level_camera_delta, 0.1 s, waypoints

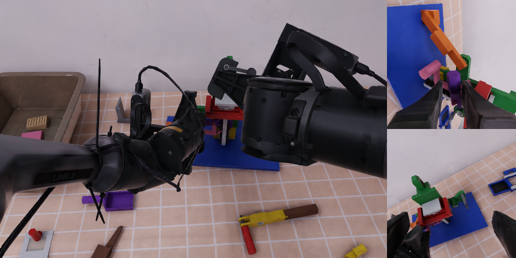R 97 321 368, 12 60 79, 89 28 -35, 100. L -4 444 427, 28 52 80, 8 -85 52, 23. Camera 543, -2 73 68, 100 3 0

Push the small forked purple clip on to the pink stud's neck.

R500500500500500501501 L494497504502497500499
